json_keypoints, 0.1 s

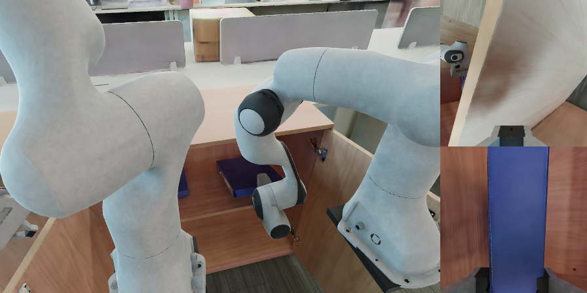R 448 -161 106, 95 -12 -27, 28 0 96, 34. L 211 558 373, 23 -63 -74, -25 70 -67, 0. Camera -304 201 941, 78 -20 -59, -24 -97 0
{"right": {"points": [333.1, -146.4, 138.4, 440.2, -161.3, 79.5, 455.1, -161.3, 131.9]}, "left": {"points": [183.8, 633.3, 462.0, 209.0, 564.9, 366.2, 214.0, 550.9, 379.6]}}

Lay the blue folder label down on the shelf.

{"right": {"points": [333.4, -146.9, 137.3, 444.9, -161.8, 94.4, 450.5, -161.8, 113.6]}, "left": {"points": [184.3, 633.0, 462.0, 209.1, 564.5, 366.1, 214.2, 550.6, 379.5]}}
